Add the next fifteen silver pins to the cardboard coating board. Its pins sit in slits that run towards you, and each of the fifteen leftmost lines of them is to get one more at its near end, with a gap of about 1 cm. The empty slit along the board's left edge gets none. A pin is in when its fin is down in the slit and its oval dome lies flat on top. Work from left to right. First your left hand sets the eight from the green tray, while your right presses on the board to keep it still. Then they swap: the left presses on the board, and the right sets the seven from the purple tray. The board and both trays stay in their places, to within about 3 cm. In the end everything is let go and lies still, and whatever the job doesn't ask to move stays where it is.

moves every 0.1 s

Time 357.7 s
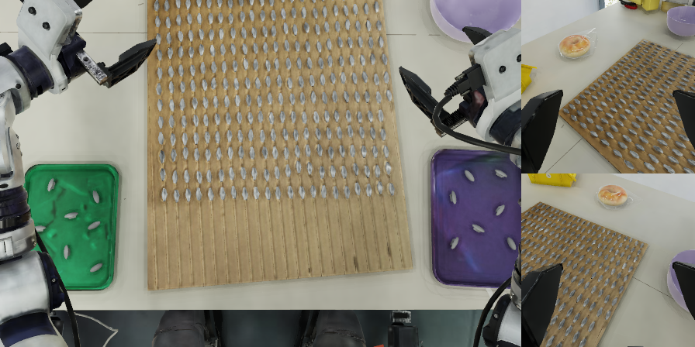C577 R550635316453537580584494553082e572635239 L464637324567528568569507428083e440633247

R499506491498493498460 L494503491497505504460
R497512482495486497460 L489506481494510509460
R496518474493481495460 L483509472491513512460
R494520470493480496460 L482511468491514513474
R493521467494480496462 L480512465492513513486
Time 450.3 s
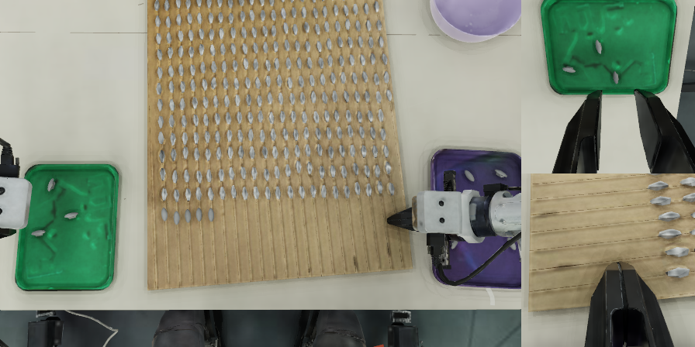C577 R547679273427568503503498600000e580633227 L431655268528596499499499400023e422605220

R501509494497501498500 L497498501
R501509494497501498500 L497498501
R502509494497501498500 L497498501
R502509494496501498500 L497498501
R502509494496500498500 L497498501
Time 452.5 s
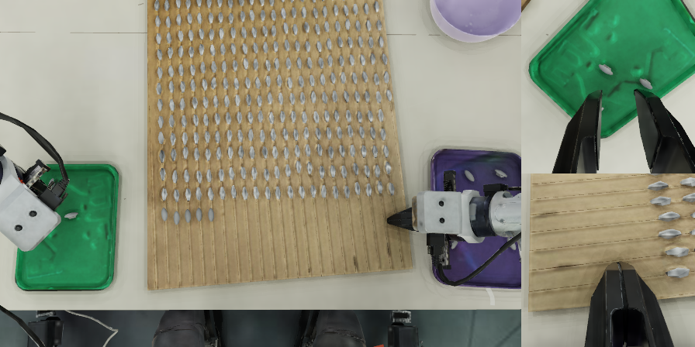C577 R547679273427568503502498600000e580633227 L436667272521596483431502428023e426618236

R502509494496501498500 L505517500499525501500
R502509494496501498500 L505516500498526501500
R502509494496501498500 L504516499499526501500
R502509494496501498500 L503513500499524501500
R502509494496501498500 L501510498499517501500
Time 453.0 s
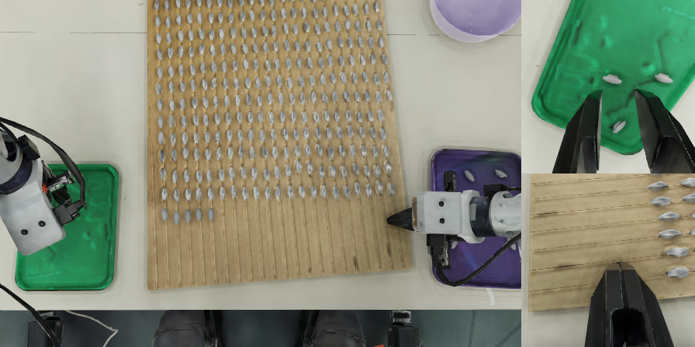C577 R547679273427568504502497600000e580633227 L438673273513596476410501456023e432621244

R502509494496501498500 L502507499499516500500
R502509494496501498500 L501507500499517501500e516499517
R502509494496501498500 L502507500499517501500e512498513
R502509494496501498500 L498508497498511502500
R502509494496501498500 L498509496498506501500
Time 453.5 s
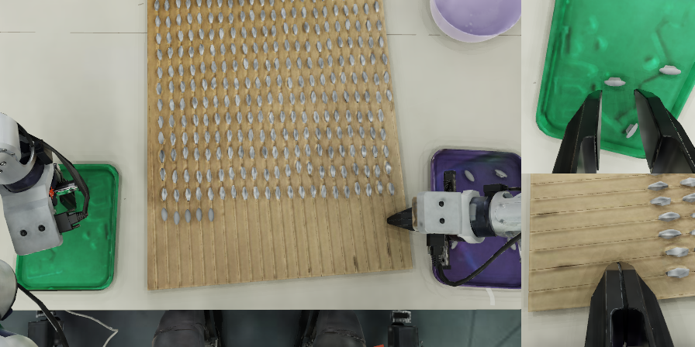C577 R547679273427568504502497600000e580633227 L438676273508596475404501472023e436621249

R502509494496501498500 L500507499499503500500
R502509494496501498500 L501505500499503500500
R502509494496501498500 L501503500498503500500e503494504
R502509494496501498500 L501501500498503500500e502494504
R502509494496501498500 L498501498498502501500
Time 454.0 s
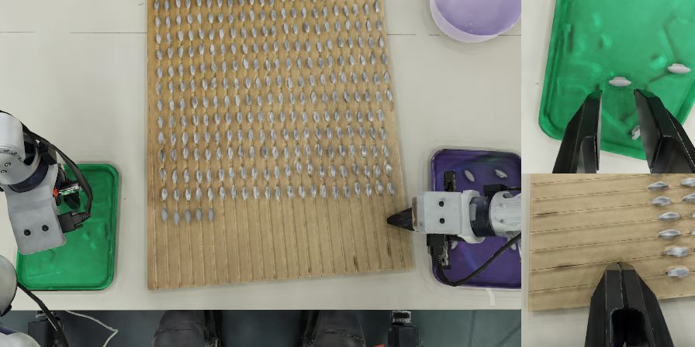C577 R547679273427568504502497600000e580633227 L439677274508597475404502473023e437620250

R502509494496501498500 L498502497
R502509494496501498500
R502509494496501498500
R502509494496501498500 Le500503499
R502509494496501498500 Le499504499
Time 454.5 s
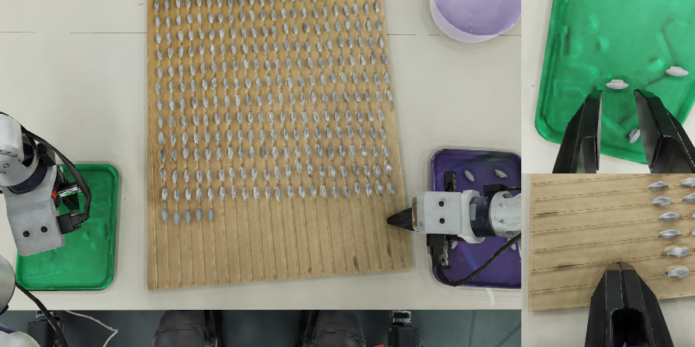C577 R547679273427568504502497600000e580633227 L439677273509596475404502473023e437619250

R502509494496501498500 Le499504498
R502509494496501498500 Le499504498
R502509494496501498500 Le499505498
R502509494496501498500 Le498505498
R502509494496501498500 Le498505497
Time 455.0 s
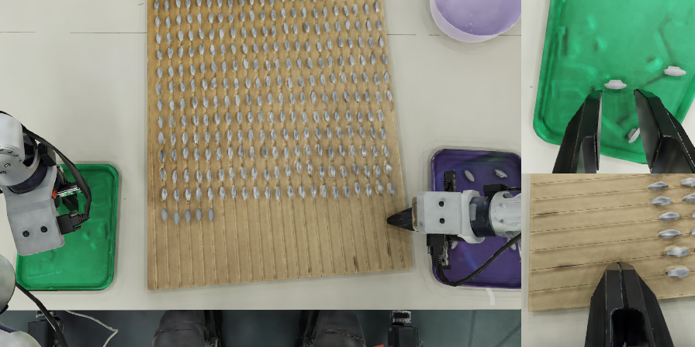C577 R547679273427568504502497600000e580633227 L439677273508596475404501474023e437619250

R502509494496501498500 Le498505497
R502509494496501498500 L502503498
R502509494496501498500 L503505497
R502509494496501498500 L502506497
R502509494496501498500 L501506500
R502509494496501498500 L500508501
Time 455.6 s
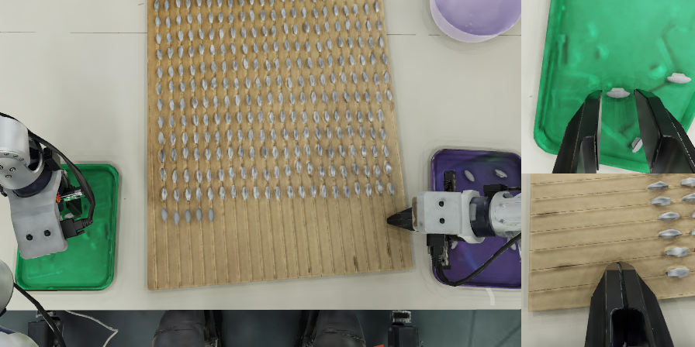C577 R547679273427568504503497600000e580633227 L440679272508596474403501476023e437620250

R502509494496501498500 L499506501
R502509494496501498500 L498504500
R502509494496501498500
R502509494496501498500 Le501497502
R502509494496501498500 Le501497502
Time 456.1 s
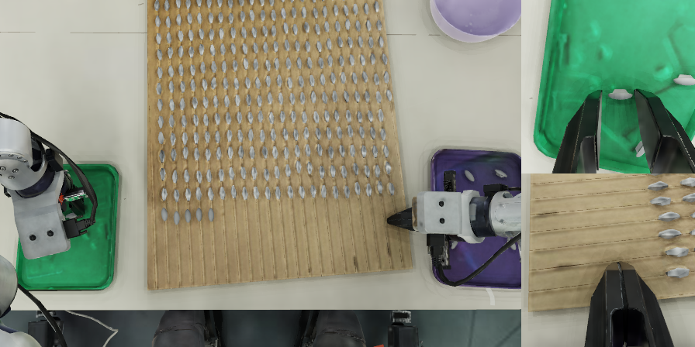C577 R547679273427568504503497600000e580633227 L440680272508596474403502475023e437620250

R502509494496501498500 L497501500
R502509494496501498500 L498501501
R502509494496501498500 L498500502
R502509494496501498500 L498500502
R502509494496501498500
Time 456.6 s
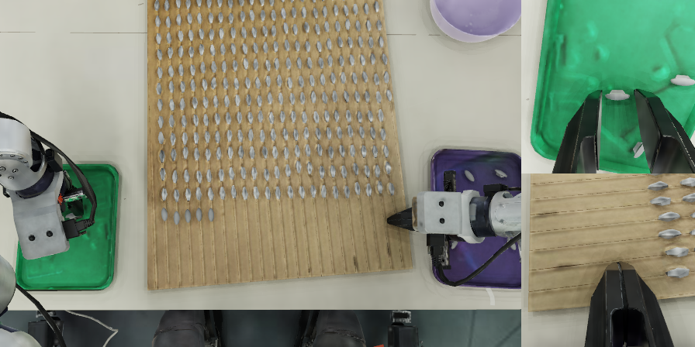C577 R547679273427568504503498600000e580633227 L439680272508596473403501475023e437620250

R502509494496501498500
R502509494496501498500
R502509494496501498500
R502509494496501498500
R502509494496501498500
R502509494496501498500
R502509494496501498500
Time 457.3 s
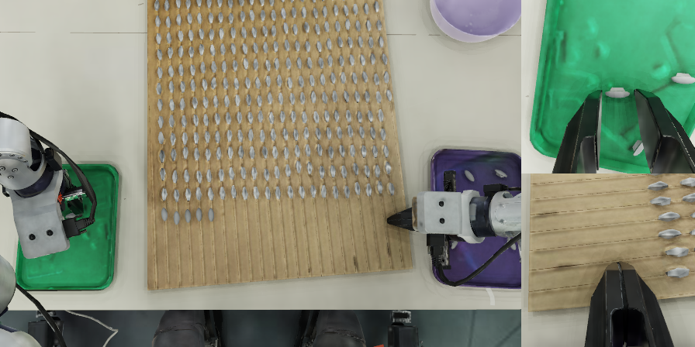C577 R547679273427568504503498600000e580633227 L439680273508596474403501475023e437620250

R502509494496501498500 L500500500500500500486
R502509494496501498500 L500500500500500500486
R502509494496501498500 L500500500500500500491
R502509494496501498500 L500500500500500500493
R502509494496501498500 L500500499500500500493
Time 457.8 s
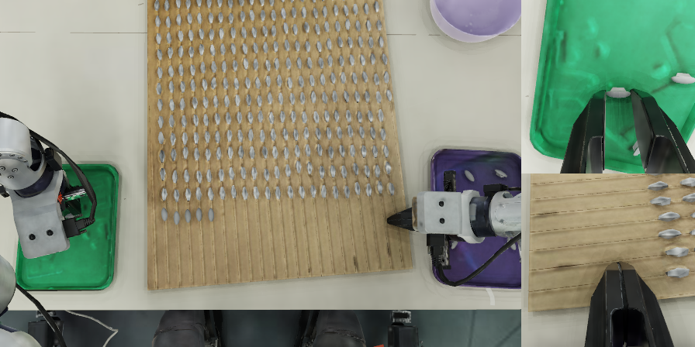C577 R547679273427568504503498600000e580633227 L439680273508596474403501474018e437619250

R502509494496501498500 L500500500500500500493
R502509494496501498500 L500495499
R502509494496501498500 L500491499
R502509494496501498500 L508488499502493500490
R502509494496501498500 L514489500505486501490
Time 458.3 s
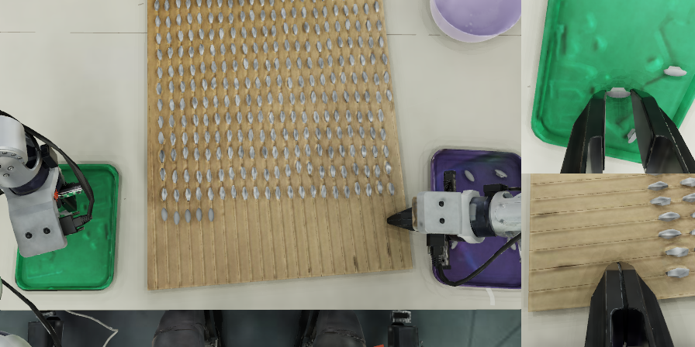C577 R547679273427568504503498600000e580633227 L438677273506597477405499470018e435617248

R502509494496501498500 L524492498507480501490
R502509494496501498500 L533496499507480501490
R502509494496501498500 L535497500507479502490
R502509494496501498500 L535498500507479502490
R502509494496501498500 L536497500507478503490
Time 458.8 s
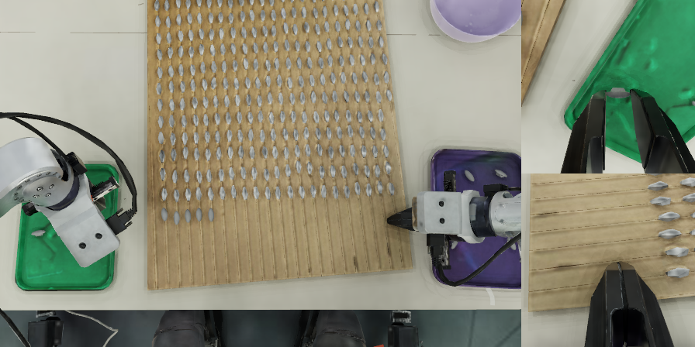C577 R547679273427568504503498600000e580633227 L450675273506599491418500443017e428611239

R502509494496501498500 L536497501507478504490
R502509494496501498500 L537496501507478505490
R502509494496501498500 L537496502507478506490
R502509494496501498500 L537496501506478506490
R502509494496501498500 L535496502506477507490
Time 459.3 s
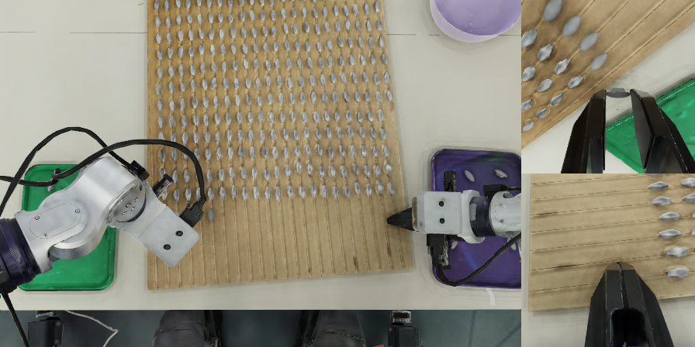C577 R547679273427568504503498600000e580633227 L466675273499600500439500421017e432613245

R502509494496501498500 L532496502506477507490
R502509494496500498500 L530497503506477508490
R502509494496501498500 L528498502505476509490
R502509494497500498500 L528498503505476509490e552500529
R501508494497500498500 L526499503505476509490e555497523
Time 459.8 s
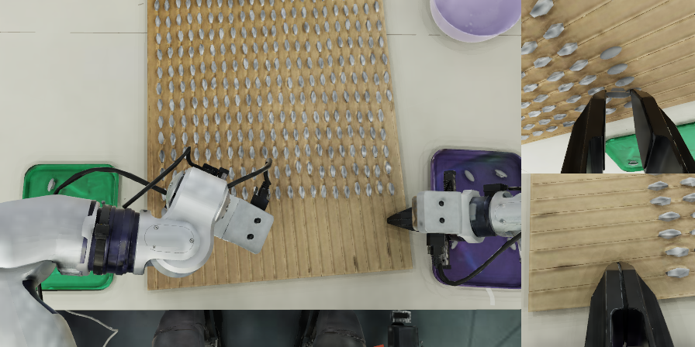C577 R547679273427568503503498600000e580633227 L482673275485599507464501407017e451617258

R502509494497501498500 L523500501502475510490
R502509494496501498500 L520502500501475510490
R502509494496501498500 L518501503499478509490
R502509494496501498500 L509500501501485505490
R502509494496501498500 L505500499501490503490e523479500
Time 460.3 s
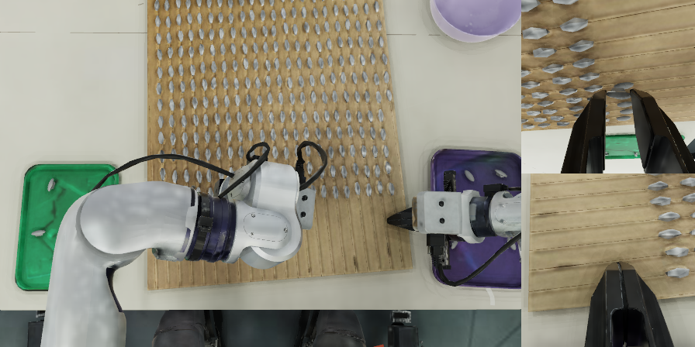C577 R547679273427568504503498600000e580633227 L490674277471596504490501400017e471616262

R502509494496501498500 L506500499502489503490e526478498
R502509494496501498500 L511502490498486504490
R502509494496501498500 L510505493497486504490
R502509494496501498500 L506503498499489503490
R502509494496501498500 L501503501500494502490
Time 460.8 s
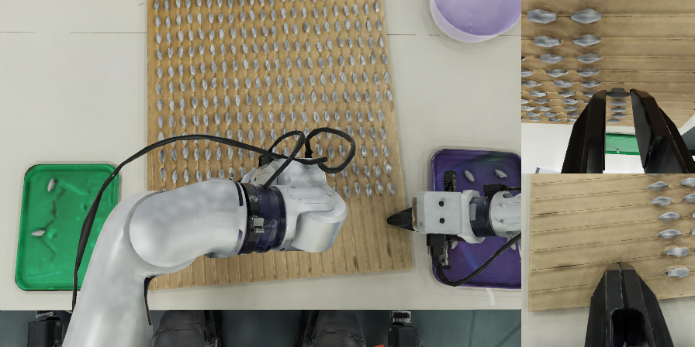C577 R547679273427568504503498600000e580633227 L494674276466594500505502400017e481611260

R502509494496501498500 L497504499500497501490
R502509494496501498500 L495506499
R502509494496501498500 L495506498
R502509494496501498500 L496504499
R502509494496501498500 L498502499e500496500
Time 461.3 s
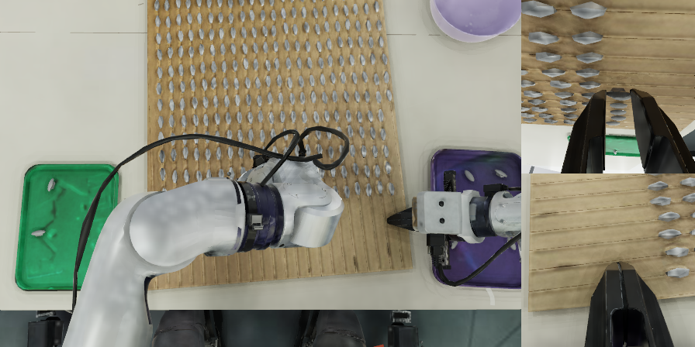C577 R547679273427568504503498600000e580633227 L492676276465594500508502400017e481612261

R502509494496500498500 Le501495500
R502509494496501498500 L501501498
R502509494497500498500
R501508494497500498500
R502509494497501498500
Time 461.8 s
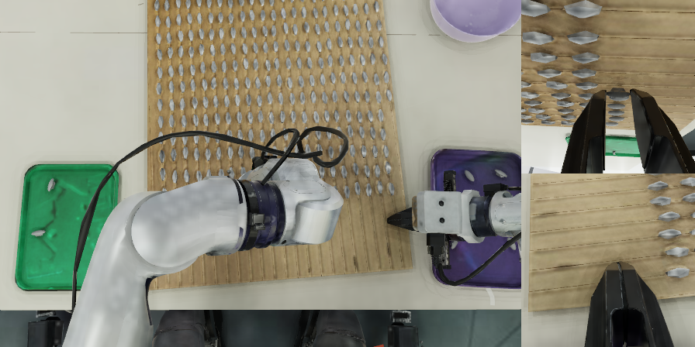C577 R547679273427568503503498600000e580633227 L492676275465594499508501400017e481611260

R502509494497501498500
R502509494497501498500
R502509494496501498500
R502509494496501498500
R502509494496501498500
R502509494496501498500
R502509494496500498500 L498502498499499499490
R502509494496500498500 L496505497498499499490
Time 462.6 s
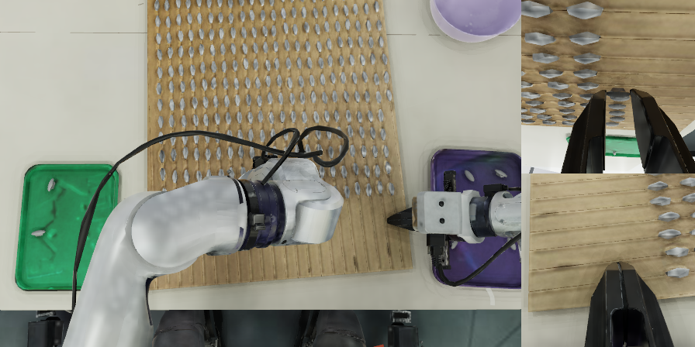C577 R547679273427568503503498600000e580633227 L492677275466594499508502400017e481611260

R502509494496500498500 L495507496497498499490
R501509494497500498500 L496506496
R501509494497501498500 L496505497e500496500
R501509494497501498500 L495505498e501494500
R502509494496501498500 L496505497
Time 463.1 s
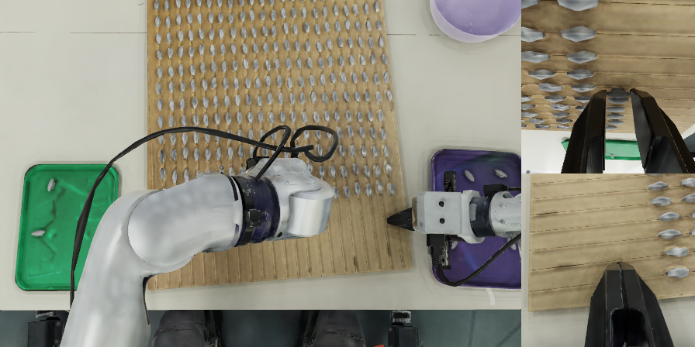C577 R547679273427568504502497600000e580633227 L490678275466594497509500400017e480611261

R502509494496501498500 L497505497
R502509494496501498500 L497504499
R502509494496501498500 L496504498
R502509494496501498500 L496504499e502496499
R502509494496501498500 L497504499e502496499
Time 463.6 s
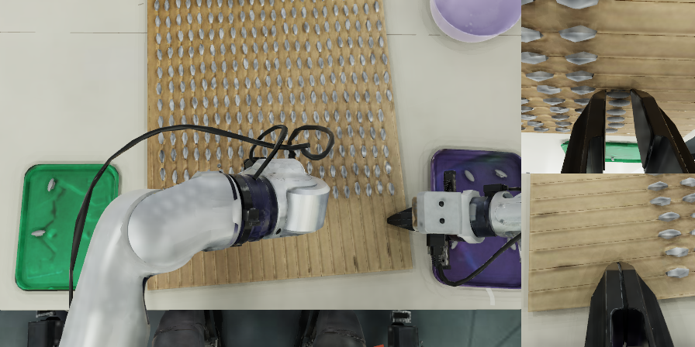C577 R547679273427568504503497600000e580633227 L490679275467594497509500400017e480610261

R502509494496501498500 L498502497
R502509494496501498500 L498502498
R502509494496501498500 L498502498
R502509494496501498500 L498502498
R502509494496501498500 L498502498
R502509494496501498500 L498501498
R502509494496501498500 L498501498
R502509494496501498500 L498501498
R502509494496501498500 L498501498
R502509494496501498500 L498501498
R502509494496501498500 L498501498
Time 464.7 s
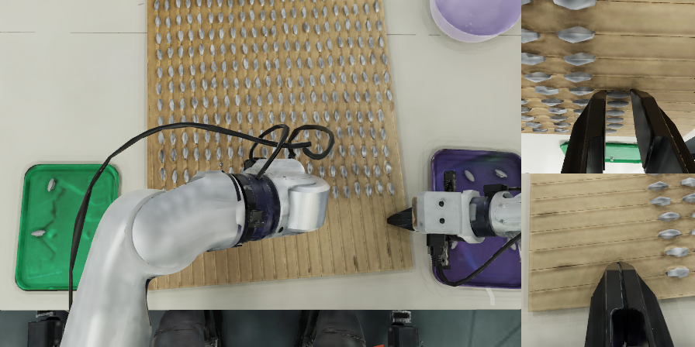C577 R547679273427568504503497600000e580633227 L490679275467594497509500400017e481609261

R502509494496501498500 L498501498499500501514
R502509494496501498500 L498501499499500501507
R502509494496501498500 L498501499
R502509494496501498500
R502509494496501498500
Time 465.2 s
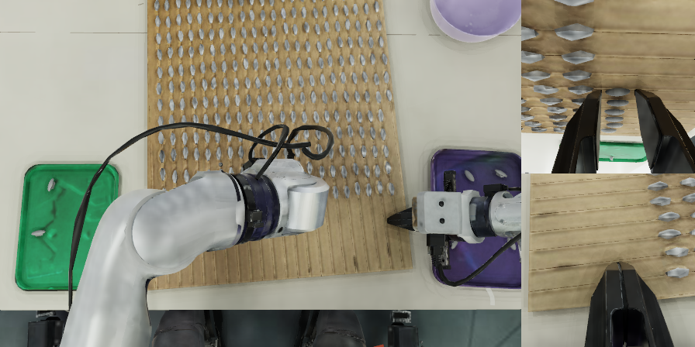C577 R547679273427568504503497600000e580633227 L489679274466594496509500400024e480609261

R502509494496501498500
R502509494496501498500
R502509494496501498500 L500497500
R502509494496501498500 L500492499
R502509494496501498500 L488488501500503496500
R502509494496501498500 L479484506502506491500
R502509494496501498500 L470487507502507487500e449471500
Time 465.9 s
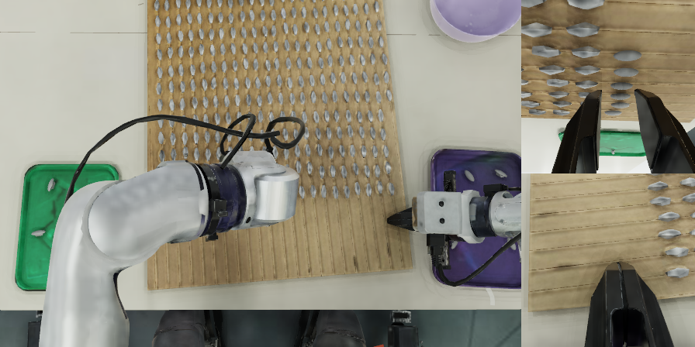C577 R547679273427568504503497600000e580633227 L482676275470595496509498400024e472605261

R502509494496500498500 L472491505502510487500e451474494
R502509494496501498500 L477495504501508490500
R502509494496500498500 L476497504501509491500
R501508494497500498500 L472496509503509491500
R502509494497500498500 L469496510503508491500
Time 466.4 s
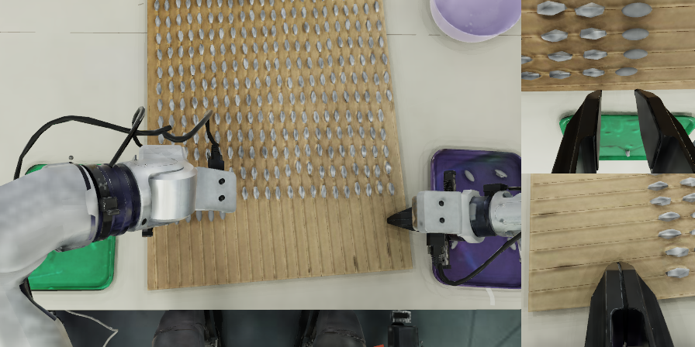C577 R547679273427568503503498600000e580633227 L467674276484599497503497400024e453598257

R501509494497500498500 L470497510502509491500
R502509494497501498500 L469497510502510491500
R502509494496501498500 L467496511502509492500
R502509494496501498500 L466497511502510492500
R502509494496501498500 L465497513502510491500
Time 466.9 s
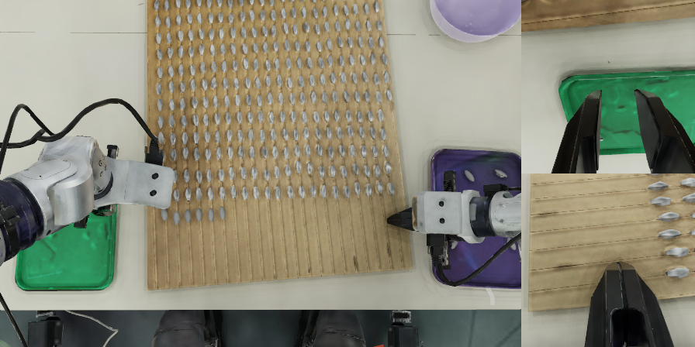C577 R547679273427568504502497600000e580633227 L451674278497600497495497400024e438597248

R502509494496501498500 L466497512502509492500
R502509494496501498500 L467498511502509492500
R502509494496501498500 L470498511502508492500e487513489
R502509494496501498500 L472497511502507492500e490514493
R502509494496501498500 L484494512503506494500
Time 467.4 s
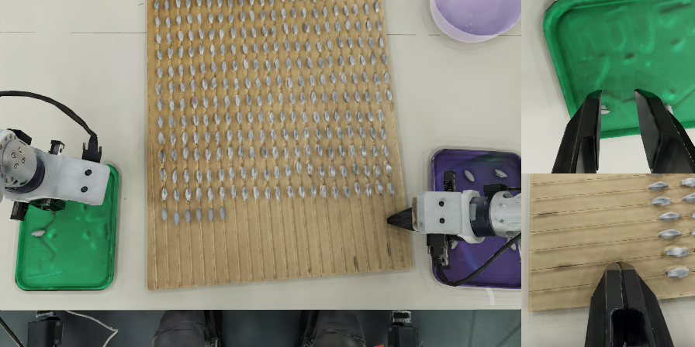C577 R547679273427568504502497600000e580633227 L437676280509600495486496401024e431602242

R502509494496501498500 L489493514504506495500
R502509494496501498500 L490497511503505495500
R502509494496501498500 L489498510502504495500
R502509494496501498500 L492496510503504494500
R502509494496501498500 L494495510503503495500
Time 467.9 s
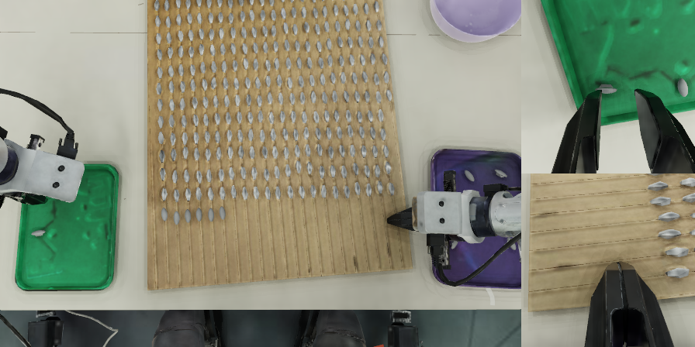C577 R547679273427568504502497600000e580633227 L431677281513599494480497402024e431606243

R502509494496501498500 L495496510503502495500
R502509494496501498500 L498496509503501496500
R502509494496501498500 L500498508503500497500
R502509494496501498500 L502500508503500498500
R502509494496501498500 L503501507503500498500
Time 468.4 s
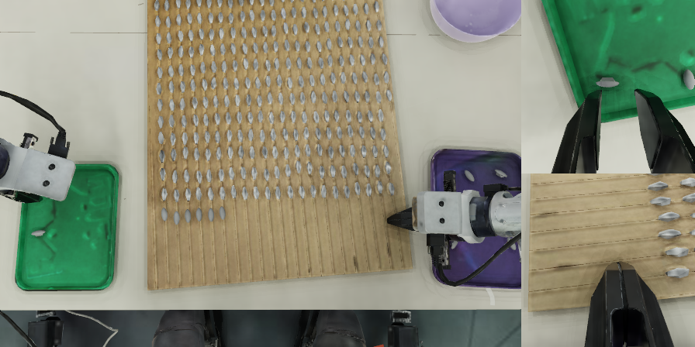C577 R547679273427568504502498600000e580633227 L429678282516598493479497402024e432608245

R502509494496501498500 L503499507503500498500
R502509494496501498500 L503496507503500498500
R502509494496501498500 L502496507503500499500
R502509494496501498500 L503496507503500499500
R502509494496501498500 L503496506503500499500
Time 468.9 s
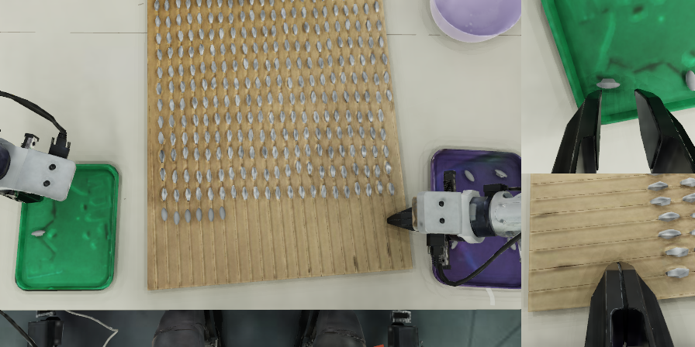C577 R547679273427568504502498600000e580633227 L429678282516598493478497402024e432609245

R502509494496501498500 L503496506503500499500
R502509494496501498500 L502496506503500499500
R502509494496501498500 L501496506503500499500
R502509494496501498500 L500496506503500499500
R502509494496501498500 L501496506
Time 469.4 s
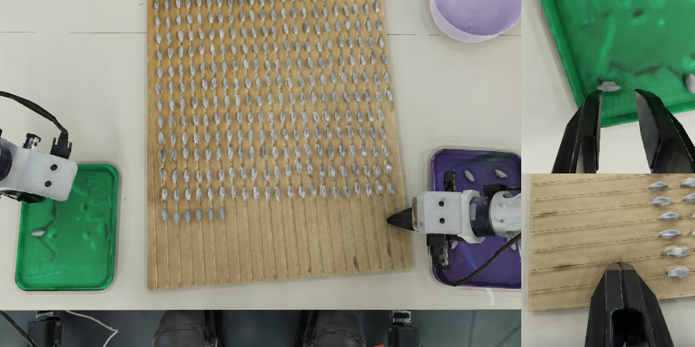C577 R547679273427568504502498600000e580633227 L430678282517598493478497402024e432609245

R502509494496501498500 L501496506
R502509494496501498500 L501496506
R502509494496501498500 L501496506
R502509494496501498500 L503498507503499499500
R502509494496501498500 L505499509504499499500
R502509494496501498500 L505499509504499499500
R502509494496501498500 L505502507503500498500
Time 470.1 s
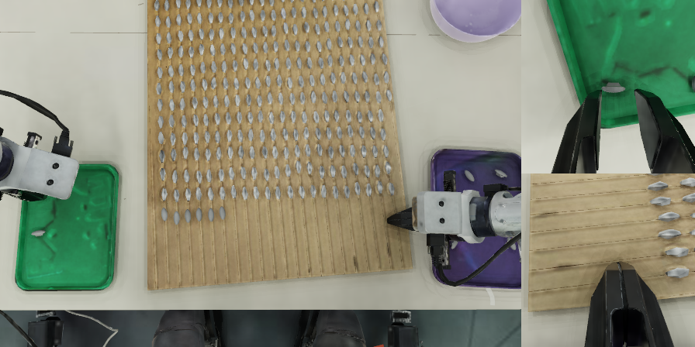C577 R547679273427568504502498600000e580633227 L430679283517598495479498402024e432609245

R502509494496501498500 L503504506
R502509494496501498500 L503502506503500499500
R502509494496501498500 L503497508503499499500
R502509494496501498500 L502497506
R502509494496501498500 L502496506
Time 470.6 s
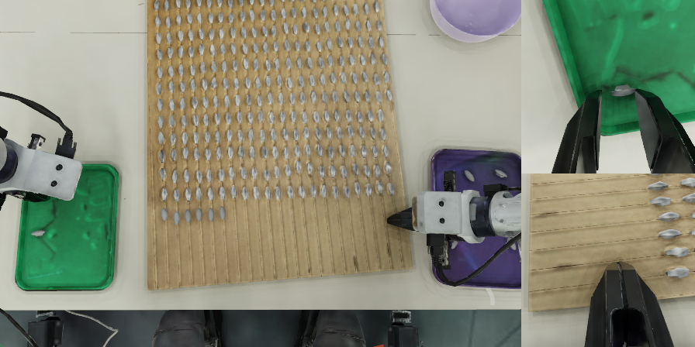C577 R547679273427568504502498600000e580633227 L430681283517598495479499402024e432610246

R502509494496501498500 L502496506503500499500
R502509494496501498500 L502496506503500499500
R502509494496501498500 L502496506
R502509494496501498500 L502496506
R502509494496501498500 L502496506
R502509494496501498500 L501496506
R502509494496501498500 L501496506
R502509494496501498500 L501496506
R502509494496501498500 L501496506
R502509494496501498500 L502497505
R502509494496501498500 L502492506
R502509494496501498500 L502487505
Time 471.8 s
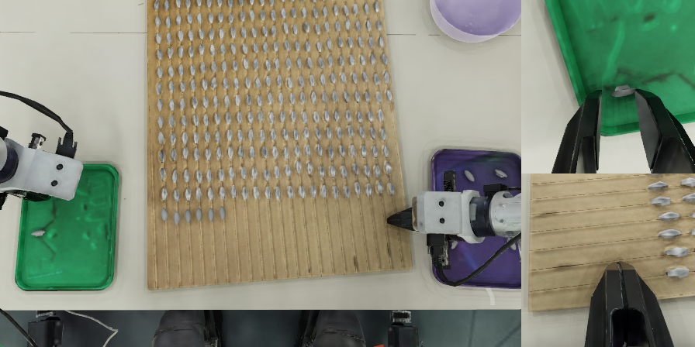C577 R547679273427568504502498600000e580633227 L431680283517598496479500402024e432610245

R502509494496501498500 L498488503
R502509494496501498500 L496492500500501500500
R502509494496501498500 L498496501
R502509494496501498500 L498496503
R502509494496501498500 L500497504
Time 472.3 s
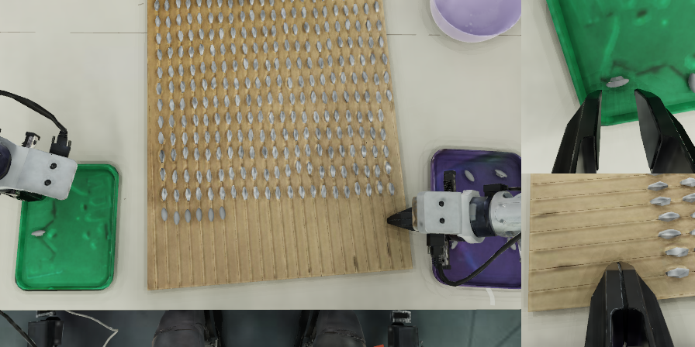C577 R547679273427568504503498600000e580633227 L430678282517598495479498402024e432609245

R502509494496501498500 L500497505
R502509494496501498500 L501497505
R502509494496501498500 L501497505
R502509494496501498500 L501497505
R502509494496501498500 L501497505
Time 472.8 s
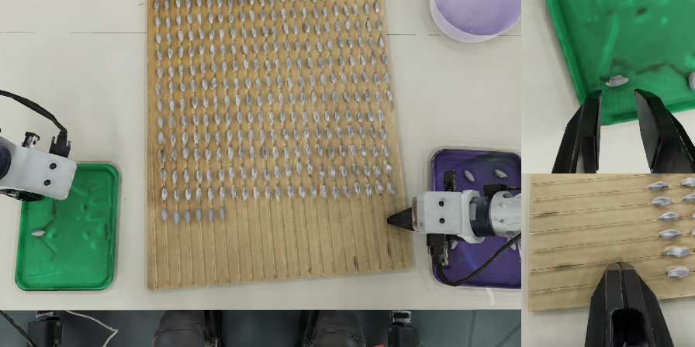C577 R547679273427568504503498600000e580633227 L430678282517598494478498402024e432609245

R502509494496501498500 L501496505
R502509494496501498500 L502496505
R502509494496501498500 L502496505
R502509494496501498500 L502496505
R502509494496501498500 L502496505
R502509494496501498500 L501496505
R502509494496501498500 L501496505
R502509494496501498500 L501496506
R502509494496501498500 L501496506
R502509494496501498500 L502496505503492499500
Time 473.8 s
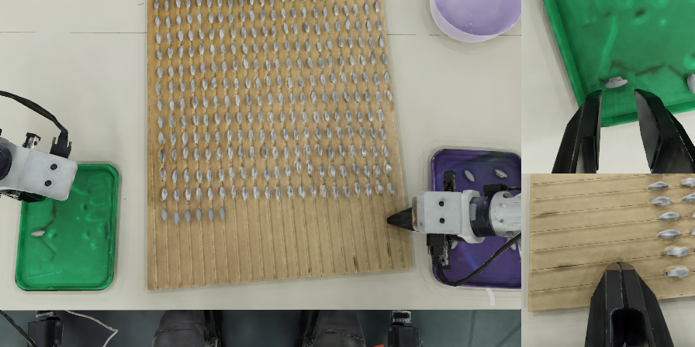C577 R547679273427568504503498600000e580633227 L430678282517598494479498402024e432609245

R502509494496501498500 L504497506503485499500
R502509494496501498500 L507498505503480499500
R502509494496501498500 L507499505503479499500
R502509494496501498500 L505501505503486499500
R502509494496501498500 L503503505503493499500
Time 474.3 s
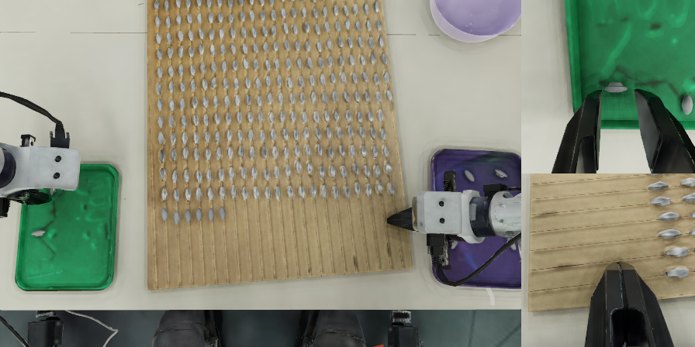C577 R547679273427568504503498600000e580633227 L431679282517599499502499400024e431606243

R502509494496501498500 L503502506503498499500
R502509494496501498500 L503499505
R502509494496501498500 L503498505
R502509494496501498500 L503497505
R502509494496501498500 L502497506
R502509494496501498500 L502497506
R502509494496501498500 L502497506
R502509494496501498500 L502497506
R502509494496500498500 L503497506
R502509494496501498500 L503497506
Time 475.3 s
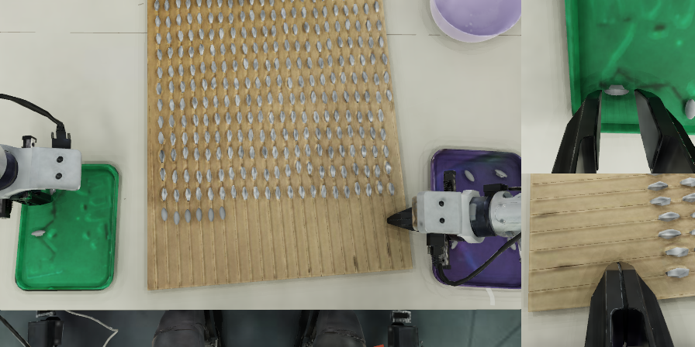C577 R547679273427568503503498600000e580633227 L431680282517599500503499400024e431607243

R502509494497500498500 L503497506
R501508494497500498500 L502497506
R502509494497501498500 L502497505
R502509494496501498500 L502497505
R502509494497501498500 L502497505
R502509494496501498500 L502497504
R502509494496501498500 L502497504
R502509494496501498500 L502497504
R502509494496501498500 L502497504
R502509494496501498500 L502497504
R502509494496500498500 L502497505
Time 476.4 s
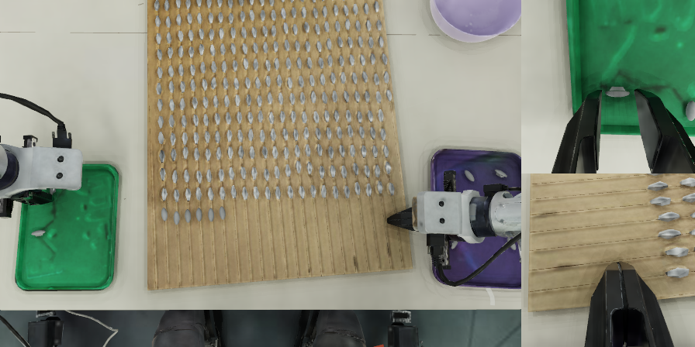C577 R547679273427568504503498600000e580633227 L431680282517599500503499400024e431607243

R502509494496500498500 L501497505502500499486
R502509494496500498500 L501497505502500499486
R501509494497500498500 L501497505502500499492
R502509494497501498500 L502497504502500499493
R502509494497501498500 L502497504501500499493
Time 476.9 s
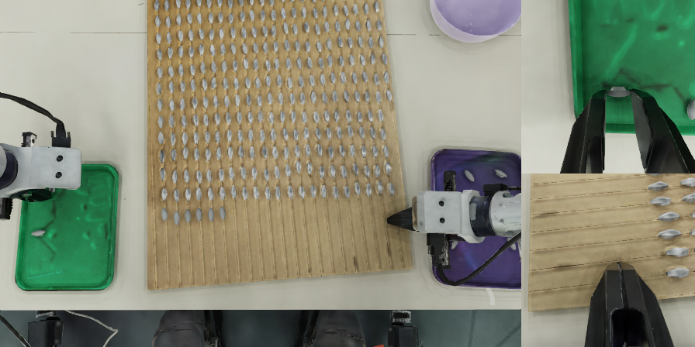C577 R547679273427568503502498600000e580633227 L431680282517599500503500400018e431606243

R502509494497501498500 L502497504
R502509494496501498500 L502492504
R502509494496501498500 L502488504
R502509494496501498500 L514485503502500503490
R502509494496501498500 L524486500501500507490
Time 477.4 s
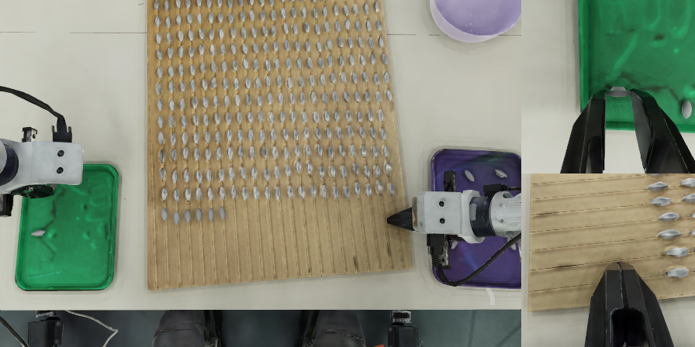C577 R547679273427568504502497600000e580633227 L434676283517599501504501400018e431604243

R502509494496501497500 L534490496500499510490
R502509494496501498500 L537496494499499511490
R502509494496501498500 L528498495499499509490
R502509494497500498500 L530498496500499507490
R502508494497500498500 L534496498501498507490
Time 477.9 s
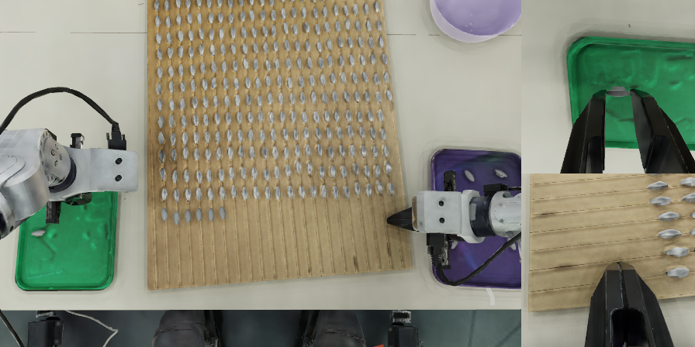C577 R547679273427568504503498600000e580633227 L447675280502600499505499400018e435599246

R502509494497500498500 L536495499501499506490
R502509494497500498500 L537495499501499506490
R502509494496500498500 L538495499501498507490
R501509494496500498500 L539495499501499507490
R502509494496501498500 L539494499501498506490e529507519
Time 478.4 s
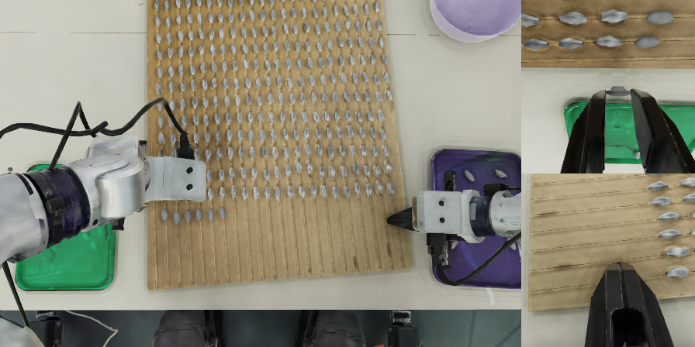C577 R547679273427568503502498600000e580633227 L463674278490600498505498400018e447598255

R501509494497500498500 L540495499502498507490e532510518
R501509494497500498500 L540495501502498506490
R502509494497501498500 L539494501502498506490
R502509494497501498500 L539495501502497506490
R502509494496501498500 L536496500501498506490
